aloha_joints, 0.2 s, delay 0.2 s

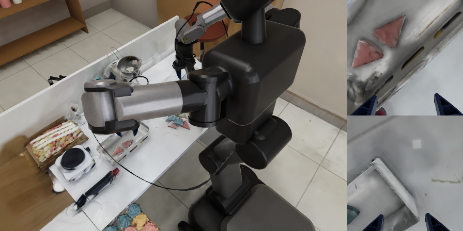R joints -86 -45 90 -84 93 -67 -5, 404 -128 128, -2 -2 -100, 41 91 -3, 39. L joints -76 89 -97 -114 -95 -55 -93, 297 342 140, 0 0 -100, -64 -76 0, 52. Camera -276 610 1011, 45 -44 -77, -70 -72 0
[-1.324, 1.560, -1.687, -1.985, -1.661, -0.968, -1.622, 0.51, -1.506, -0.779, 1.576, -1.468, 1.619, -1.176, -0.092, 0.38]

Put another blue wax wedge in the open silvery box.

[-1.324, 1.560, -1.687, -1.985, -1.661, -0.968, -1.622, 0.51, -1.578, -0.415, 1.625, -1.647, 1.773, -1.182, 0.021, 0.37]
